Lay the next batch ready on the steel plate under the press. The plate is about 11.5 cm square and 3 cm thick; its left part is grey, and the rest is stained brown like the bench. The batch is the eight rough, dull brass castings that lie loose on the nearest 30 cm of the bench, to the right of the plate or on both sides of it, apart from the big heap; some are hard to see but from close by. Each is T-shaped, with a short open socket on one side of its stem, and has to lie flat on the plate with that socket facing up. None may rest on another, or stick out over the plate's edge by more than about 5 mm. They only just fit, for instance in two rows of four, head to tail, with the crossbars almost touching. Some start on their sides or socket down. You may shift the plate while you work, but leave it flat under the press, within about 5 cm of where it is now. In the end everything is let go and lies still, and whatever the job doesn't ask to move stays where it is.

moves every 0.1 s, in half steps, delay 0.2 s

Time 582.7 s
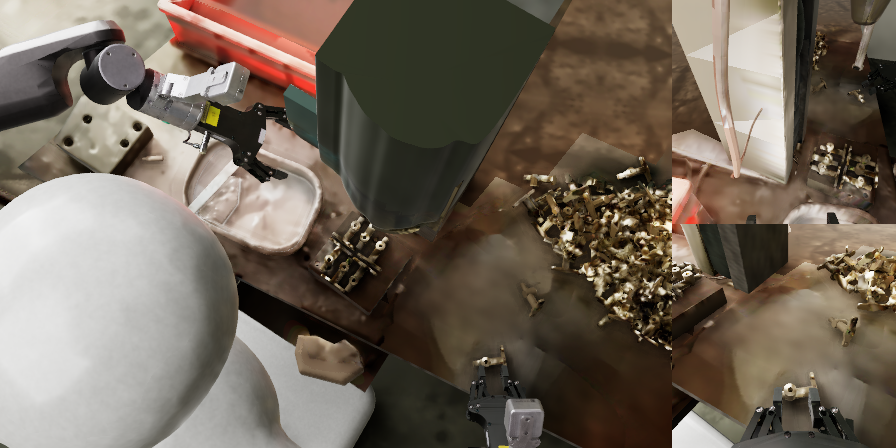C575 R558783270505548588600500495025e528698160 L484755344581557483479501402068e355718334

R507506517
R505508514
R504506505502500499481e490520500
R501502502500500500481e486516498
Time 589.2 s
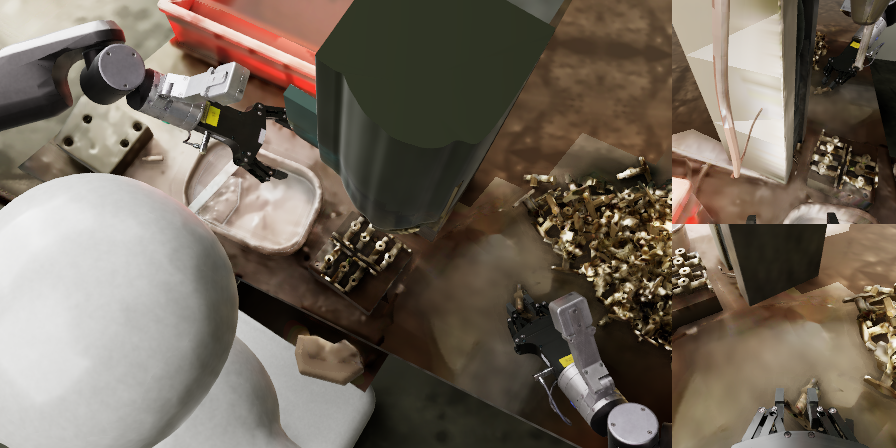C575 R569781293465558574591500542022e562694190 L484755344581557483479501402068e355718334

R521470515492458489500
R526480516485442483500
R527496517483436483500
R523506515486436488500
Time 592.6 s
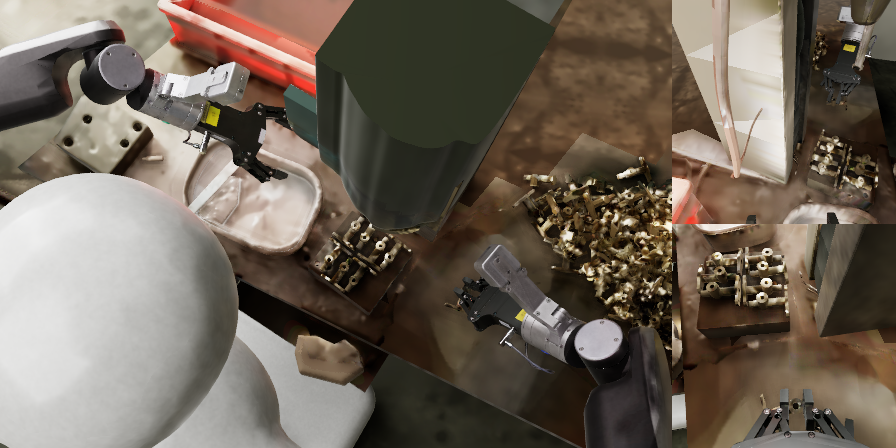C575 R542777299448570549570502571013e566688201 L484755344581557483479501402068e355718334

R388470505507522510490
R398476503504520509490
R424492501503514508490
R443504497502508506490
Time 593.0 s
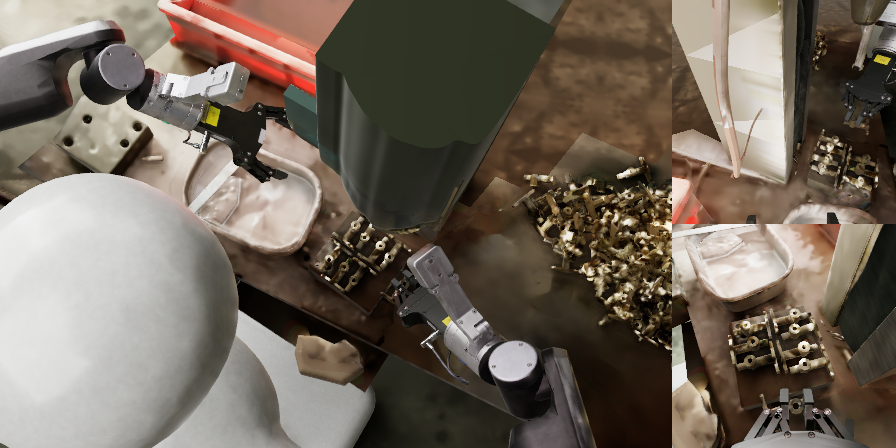C575 R523772301454566560581502559013e562694190 L484755344581557483479501402068e355718334

R472508496
R485502496
R496500498
R496500498
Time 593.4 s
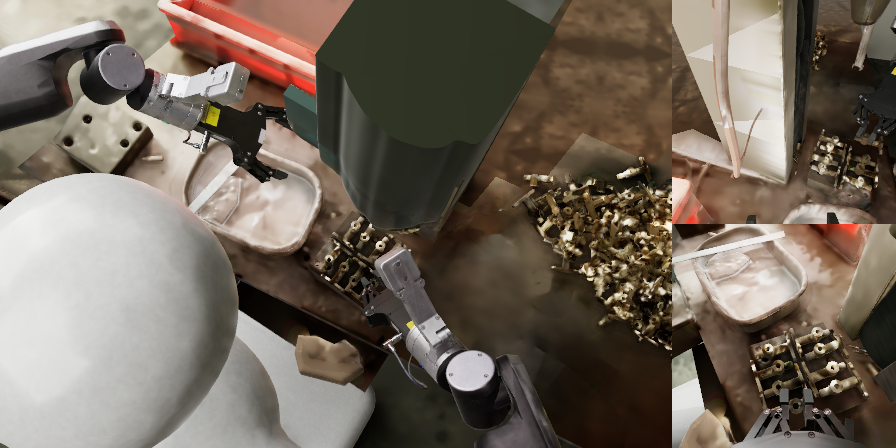C575 R514772301456564564584504554013e562694190 L484755344581557483479501402068e355718334

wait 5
R499514498
R498528494498498501490
R502532493
R503526498
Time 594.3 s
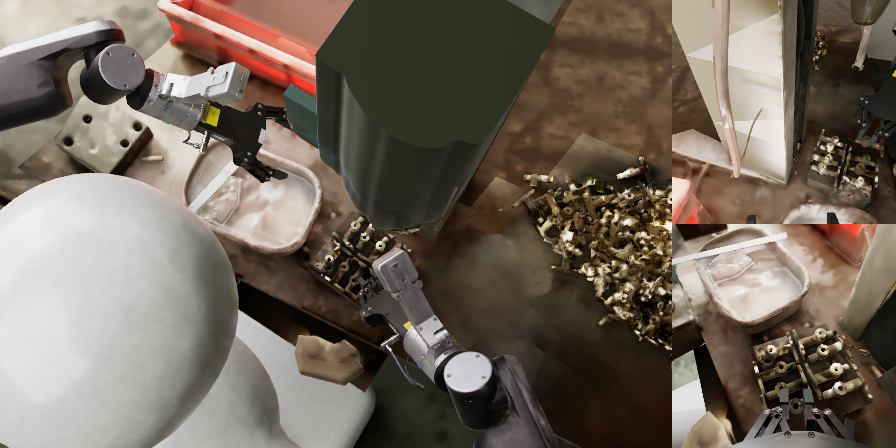C575 R513774300455563563583505555013e563693192 L484755344581557483479501402068e355718334

R504514499500500500514
R503508498500500500509
R506490495499500498506
R510476493
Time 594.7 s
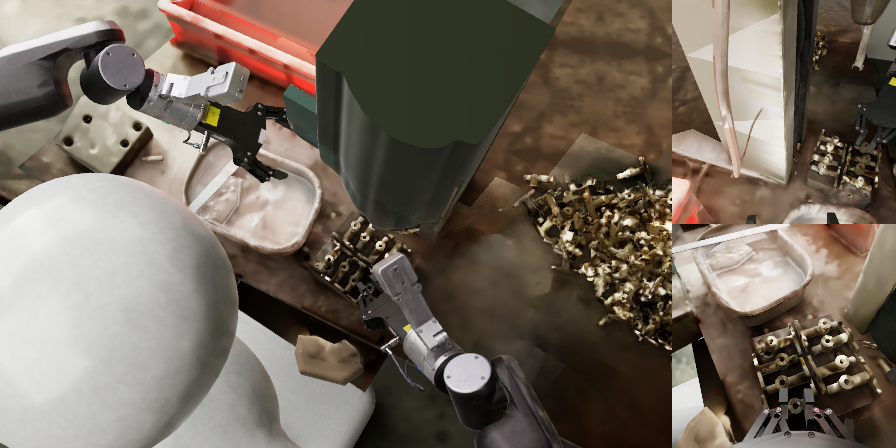C575 R513777300454563563583505555022e563692193 L484755344581557483479501402068e355718334

R525458487
R538454474506500501500
R563448457508500501540
R578448438510498500540
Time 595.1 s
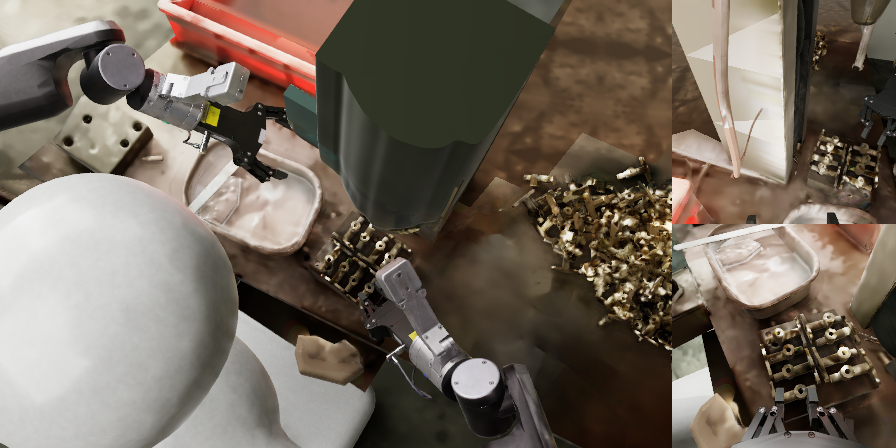C575 R515772295453565560582506557022e557698184 L484755344581557483479501402068e355718334

R576466442507502500535
R562480450504502499516
R534490472502502499506
R517498493
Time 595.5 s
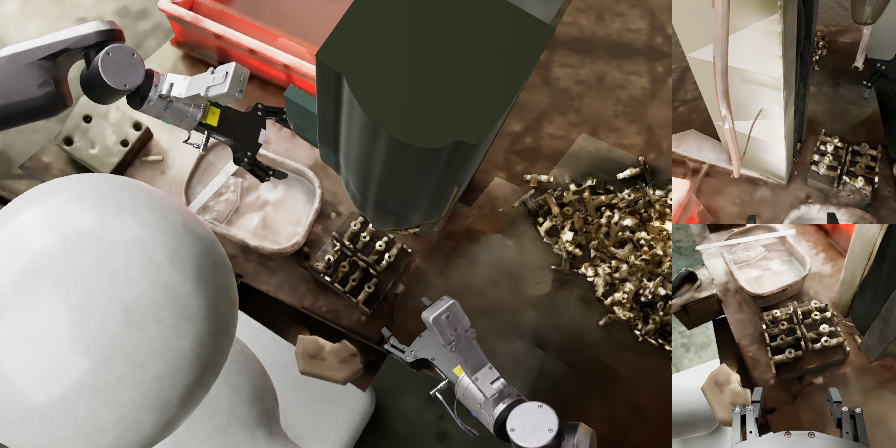C575 R527763284450561562579503561065e540707168 L484755344581557483479501402068e355718334

R506500498
R504502499
hold
hold
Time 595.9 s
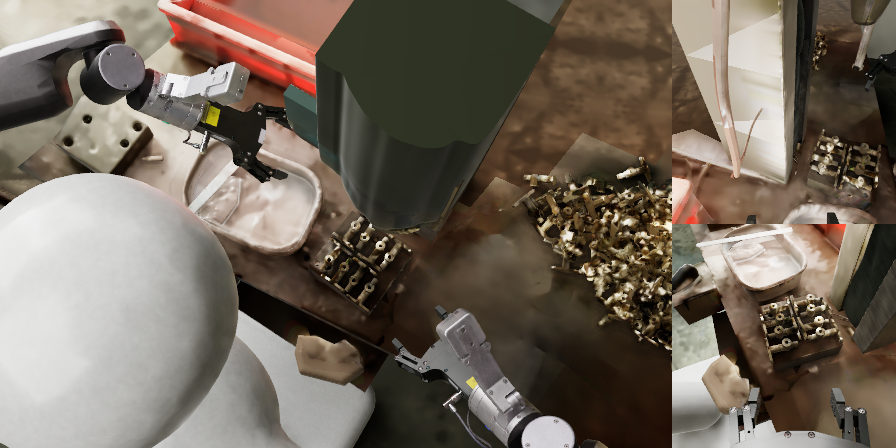C575 R530762282451560563580502560068e537708166 L484755344581557483479501402068e355718334

hold
hold
hold
hold
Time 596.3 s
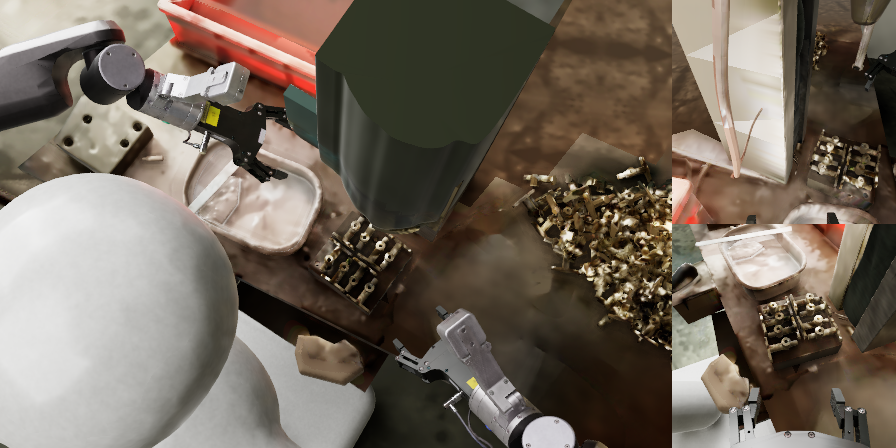C575 R530763282451561563580502560068e537708166 L484755344581557483479501402068e355718334

hold
hold
hold
hold
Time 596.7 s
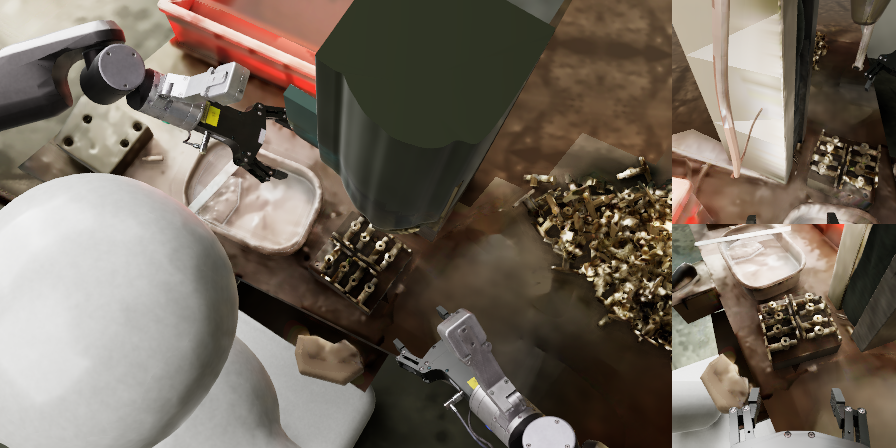C575 R530763282451561563580502560068e537708166 L484755344581557483479501402068e355718334

hold
hold
hold
hold
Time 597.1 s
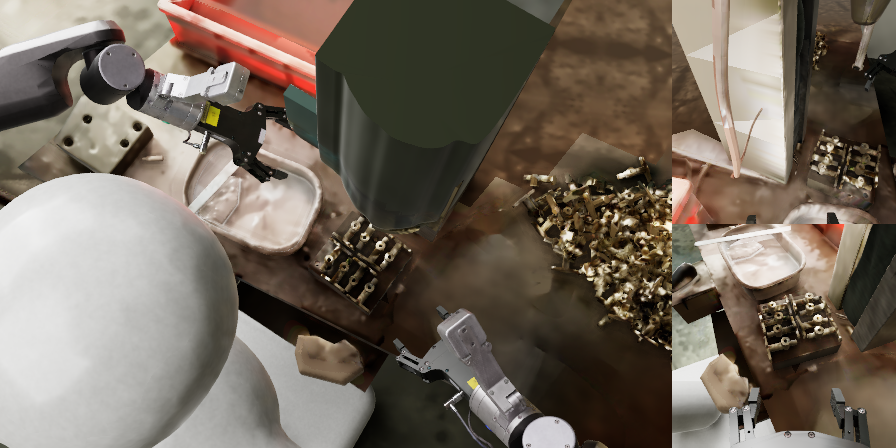C575 R530763282451561563580502560068e537708166 L484755344581557483479501402068e355718334

done
